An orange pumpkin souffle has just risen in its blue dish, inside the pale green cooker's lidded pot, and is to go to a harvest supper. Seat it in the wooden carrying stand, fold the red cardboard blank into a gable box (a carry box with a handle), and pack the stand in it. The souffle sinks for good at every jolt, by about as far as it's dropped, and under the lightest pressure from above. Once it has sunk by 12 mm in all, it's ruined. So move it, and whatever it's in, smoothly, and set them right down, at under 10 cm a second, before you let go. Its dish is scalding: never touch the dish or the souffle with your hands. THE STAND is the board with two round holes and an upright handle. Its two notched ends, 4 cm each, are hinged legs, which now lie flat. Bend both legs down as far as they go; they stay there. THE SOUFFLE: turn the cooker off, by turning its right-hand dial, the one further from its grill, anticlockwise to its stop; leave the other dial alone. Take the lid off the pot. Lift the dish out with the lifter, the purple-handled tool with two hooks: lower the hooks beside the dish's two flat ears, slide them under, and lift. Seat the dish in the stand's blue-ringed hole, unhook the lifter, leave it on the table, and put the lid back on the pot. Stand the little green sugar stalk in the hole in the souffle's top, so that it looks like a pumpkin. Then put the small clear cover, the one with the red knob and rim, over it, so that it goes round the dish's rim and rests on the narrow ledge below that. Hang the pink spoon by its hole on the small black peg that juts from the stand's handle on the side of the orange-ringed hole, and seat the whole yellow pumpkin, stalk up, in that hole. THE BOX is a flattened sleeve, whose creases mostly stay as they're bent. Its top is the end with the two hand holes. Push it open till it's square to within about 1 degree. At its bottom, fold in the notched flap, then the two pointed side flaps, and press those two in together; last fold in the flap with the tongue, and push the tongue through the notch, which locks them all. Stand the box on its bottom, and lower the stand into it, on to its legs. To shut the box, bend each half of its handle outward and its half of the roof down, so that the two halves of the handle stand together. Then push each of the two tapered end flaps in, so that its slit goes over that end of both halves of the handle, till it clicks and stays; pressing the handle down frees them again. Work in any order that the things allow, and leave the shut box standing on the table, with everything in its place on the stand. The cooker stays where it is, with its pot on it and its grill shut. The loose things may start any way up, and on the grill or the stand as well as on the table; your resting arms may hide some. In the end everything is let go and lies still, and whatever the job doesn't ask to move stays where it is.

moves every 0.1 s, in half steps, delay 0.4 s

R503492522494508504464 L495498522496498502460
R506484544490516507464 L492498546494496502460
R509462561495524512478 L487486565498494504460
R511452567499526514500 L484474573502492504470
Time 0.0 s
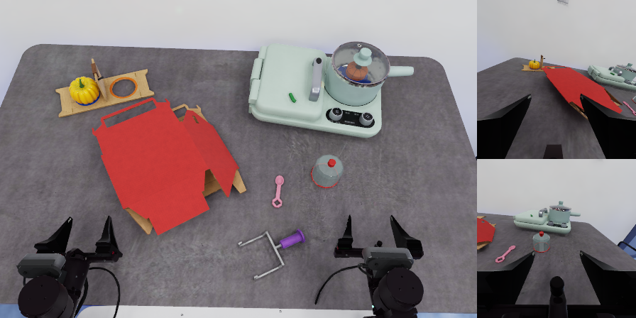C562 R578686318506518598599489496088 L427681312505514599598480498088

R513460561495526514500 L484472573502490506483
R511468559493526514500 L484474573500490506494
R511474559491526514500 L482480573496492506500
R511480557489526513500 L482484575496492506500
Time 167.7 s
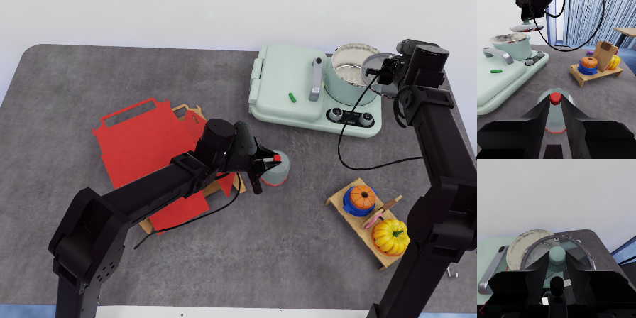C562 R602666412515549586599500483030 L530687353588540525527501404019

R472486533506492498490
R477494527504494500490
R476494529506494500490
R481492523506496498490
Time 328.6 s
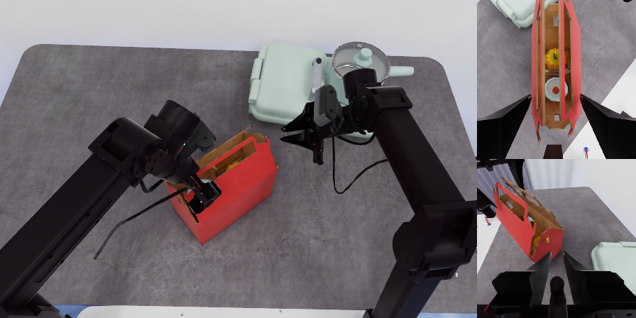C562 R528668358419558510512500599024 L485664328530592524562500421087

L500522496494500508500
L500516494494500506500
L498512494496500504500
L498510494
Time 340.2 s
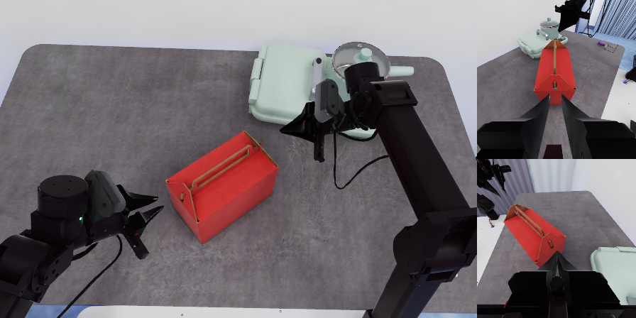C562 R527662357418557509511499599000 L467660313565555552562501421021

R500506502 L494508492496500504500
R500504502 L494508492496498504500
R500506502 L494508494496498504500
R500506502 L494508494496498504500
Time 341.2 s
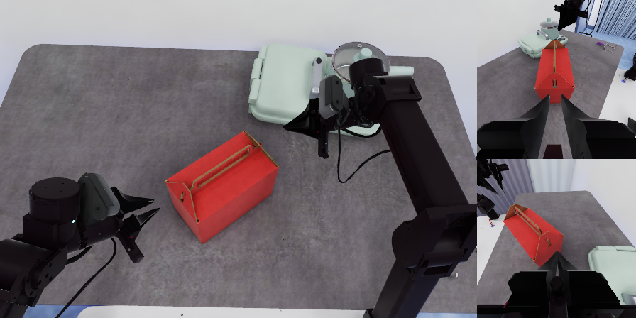C562 R529661358418557509510499599000 L465659312565556552562501421021

R502504500
R500504500
R500504502
R500504502
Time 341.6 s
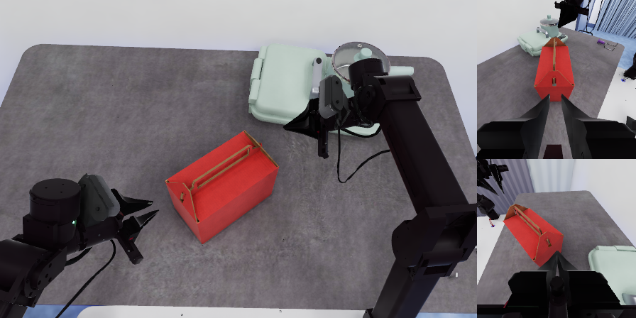C562 R529661358418557509510499599000 L465660311564557551562501422021

hold
hold
hold
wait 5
R480508491500490500500
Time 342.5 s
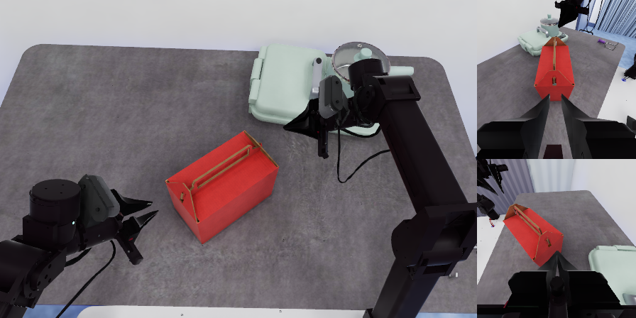C562 R529661358418557509510500599000 L465660311564557552562501422021

R461516482500478500500
R445522473500470498500 L515510515
R438522467500466500500 L531518528
R455516472500478500500 L540524542
R475510481498490500500 L540522544
R485506487 L534516538
R489506489 L526510531502500498500
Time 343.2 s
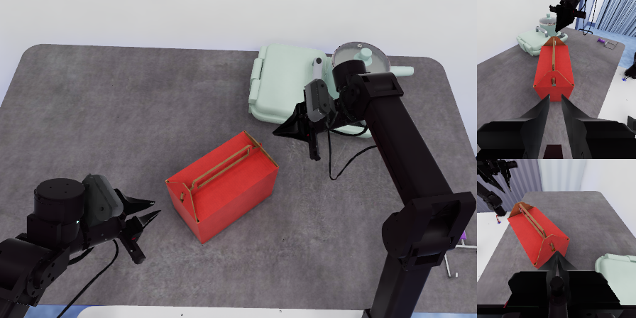C562 R522665355418557498497500600000 L467661312564558551562501421021

R489504489 L525506527
R492500492 L517502519
R492502492 L513500515
R494504492 L513500515
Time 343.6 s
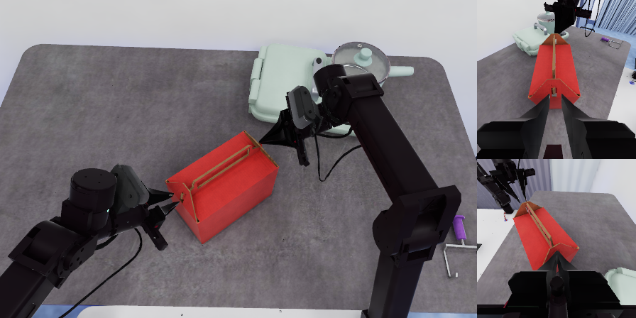C562 R516667352418557491489500599000 L474667319563559550561501421021

R496502492 L509500513
R496502494 L507498510
R496502494 L507500510
R496502494 L509500511
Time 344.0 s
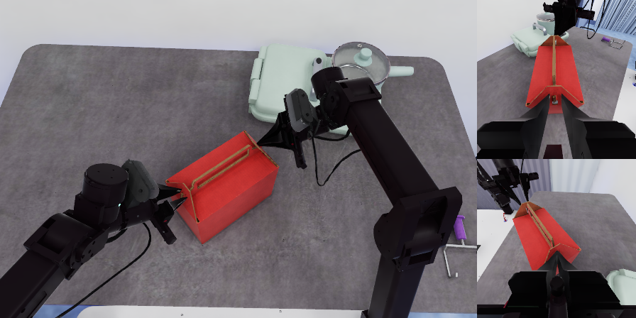C562 R515668351418557491489500599000 L477668321564559550561501421021

R496502494 L508500508
R494504492 L508500508
R493506490 L508500508
R493506490 L510500509
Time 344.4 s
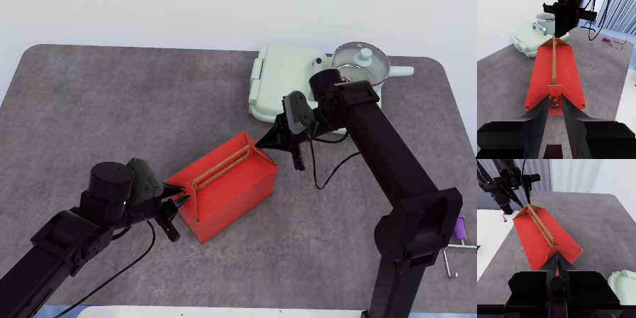C562 R514668351418556491489500599000 L478669323564559550561501421021

R491508487 L509502511
R489510485 L509502511
R489510483 L512504509
R489510483494498498500 L510504509
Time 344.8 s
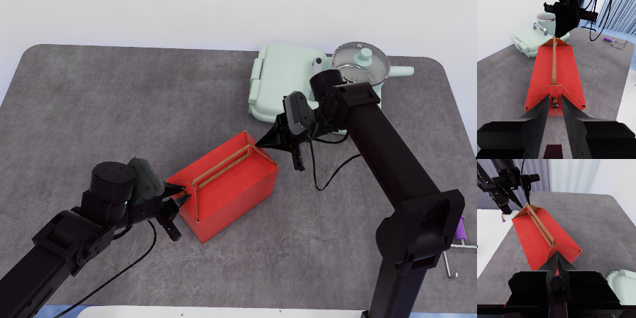C562 R514668351418556493490498600000 L479669323563559550562501421021

R489510483494496498500 L510504507
R489510481494496498500 L508504504
R489510481492496498500 L508504506
R489510481492496498500 L508504504
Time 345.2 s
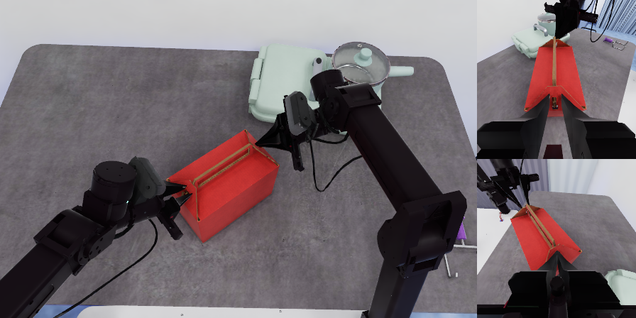C562 R514668351417556495491496600000 L479669324563558551562502421021

R489510481492496498500 L508504504
R489510481492496498500 L508504504
R489510481492496498500 L508504504
R491508484492496498500 L506502502
R495506486492496498500 L502500500
R497504486494496498500 L500498498
R499502488494496498500 L498498496
R500500492494498498500 L490494491
R504498496494498498500 L485492485
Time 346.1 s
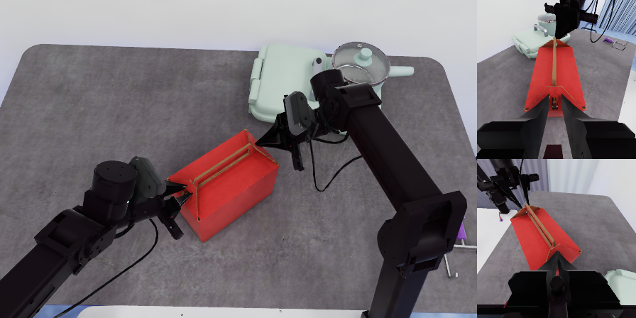C562 R514668351418556495491496600000 L479669324563558551562502421021

R512494503 L477490479
R518492509 L471488474
R525488513498504500500 L460482464
R531490516498508500500 L456478458
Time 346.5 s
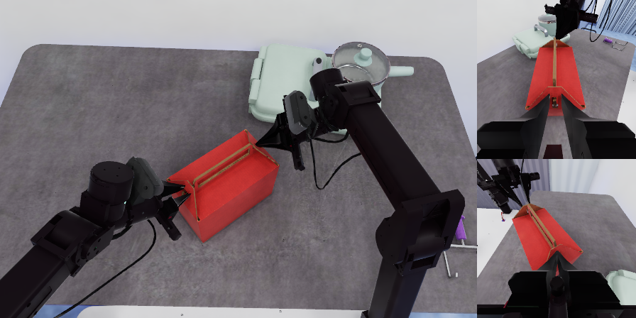C562 R514668351418557493490498599000 L478668323563558551562502422021

R523492511498506500500 L470484466
R527492511498512500500 L481490477
R531492512498516500500 L485492483
R533488514500518500500 L487492485
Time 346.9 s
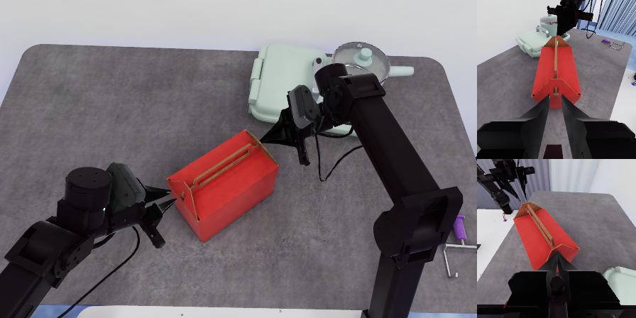C562 R518666353418557493491500600000 L471664318563558552562502422021

R527486513500516500500 L491492487
R520492509500512498500 L495494490
R516496505500510498500 L498496494
R516496505500508498500 L502496498
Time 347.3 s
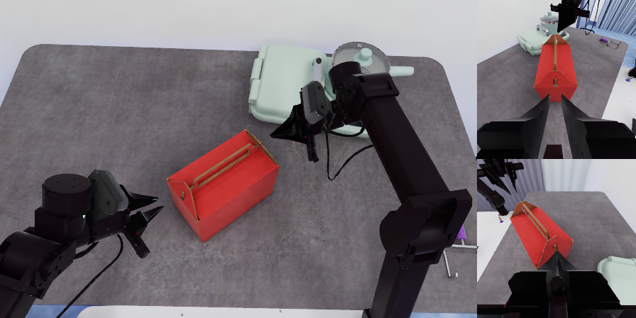C562 R523665356418557499498500600000 L466662314563558551562501422021

R518494507500510498500
R518496507498510498500
R518494507500510498500
R514498505500508496500
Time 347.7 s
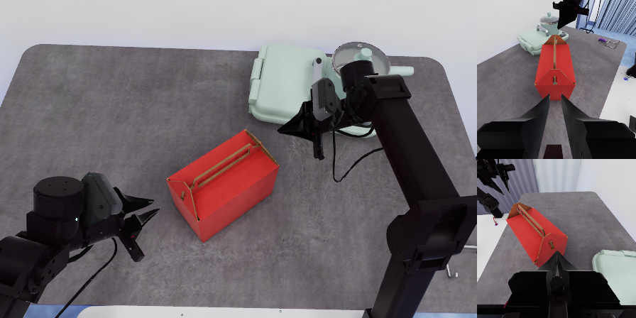C562 R526663357417556504505500600000 L465661312563558551562501422021

R508498502
R504500500
hold
hold
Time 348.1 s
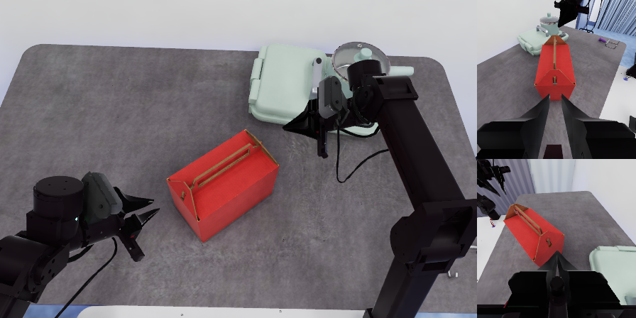C562 R529662359418556508510500600000 L465661312564558551562501421021

hold
hold
hold
hold
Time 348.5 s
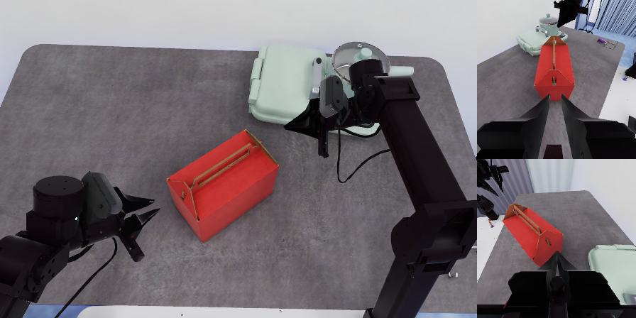C562 R530662359418556509511500599000 L465661312564558551561501421021

hold
R512492499500500500540 L490492493500500500540
R522484497500500500540 L481484485500500500540
R536474496500498500540 L473480475498500500540
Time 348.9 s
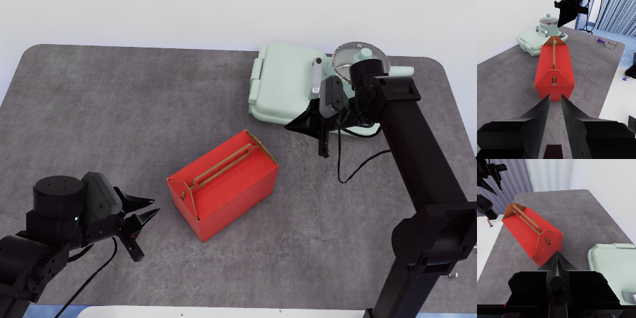C562 R530662359419557510512500599000 L465661312564558551561501421021

R540472494500498502540 L471478470498502502527
R532480492498498502535 L475482473498502502515
R522484493498498502519 L481488477498502502505
R510490495498496504505 L491496485
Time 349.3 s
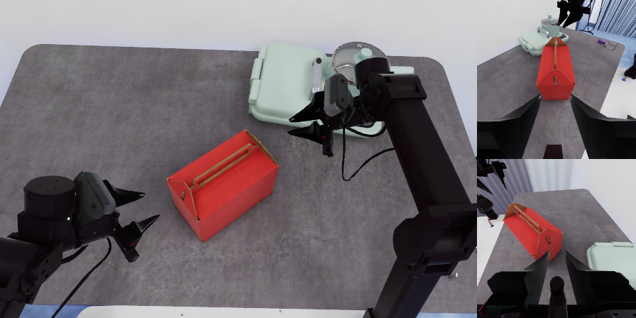C562 R532661359419558510512500599031 L463659312564557551562501422053

R502498496 L496502492
L500504496
L500502496
L500502496
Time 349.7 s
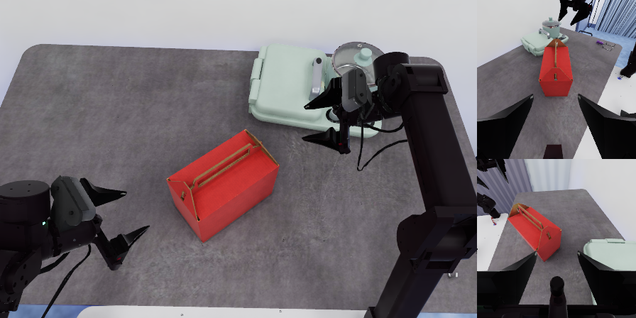C562 R539656358420558511513499599079 L458654307564557552563501422080

L500502496
hold
hold
hold
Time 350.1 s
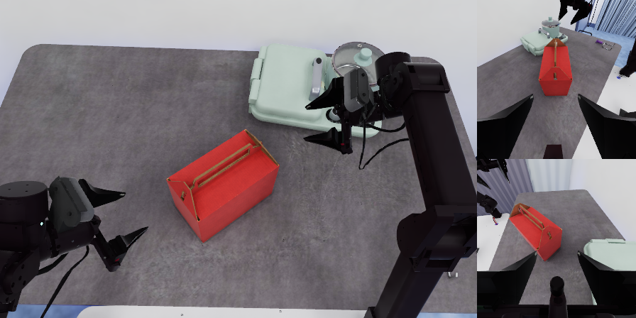C562 R539656358419558510512500599079 L458654307564558551562501422080

hold
hold
hold
hold
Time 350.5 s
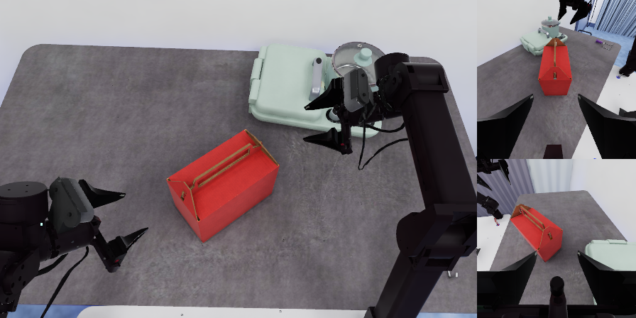C562 R539656358418557509511500599079 L458654306564558551562501422080

hold
hold
hold
hold
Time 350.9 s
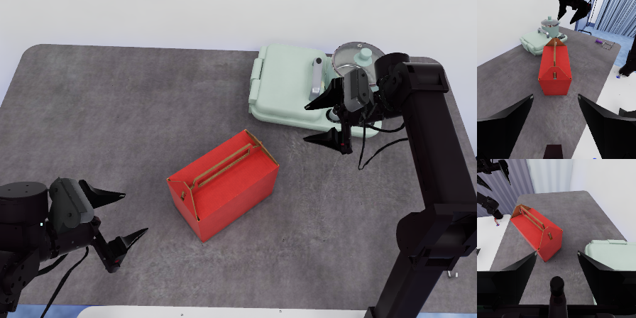C562 R539656358418557509511500599079 L458654306564558551562501421080

hold
hold
hold
hold
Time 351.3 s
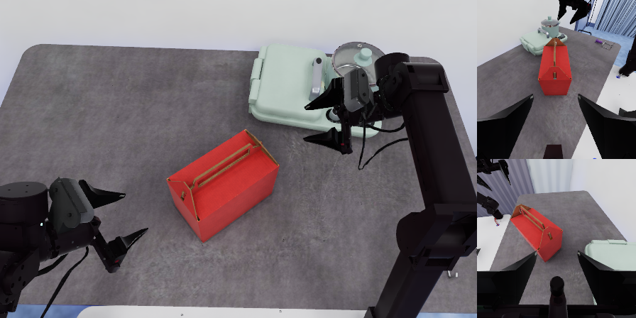C562 R539656358418557509511500599079 L458654306564558551562501421080

done
